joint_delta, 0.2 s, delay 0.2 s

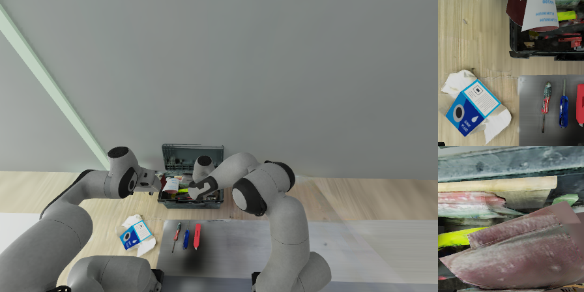R joints 21 33 15 -119 -6 162 83, 492 76 182, 9 19 -98, 1 -98 -19, 63. L joints 0 -38 1 -160 1 120 45, 322 306 400, -3 0 -100, 0 -100 0, 78. Camera -94 -54 1204, 66 1 -75, 2 -100 1

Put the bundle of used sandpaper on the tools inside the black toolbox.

R553597453566488548526495
